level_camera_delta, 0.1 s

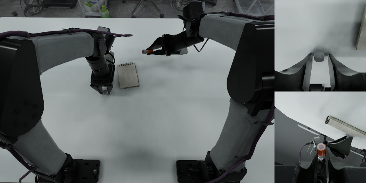R 51 467 386, -69 70 18, 20 42 -88, 14. L -138 541 243, 0 100 -1, 100 0 -5, 31. Camera 555, -1 92 40, 100 1 0

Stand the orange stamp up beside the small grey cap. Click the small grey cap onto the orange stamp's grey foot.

R500500500500500500486 L500499499500500500469
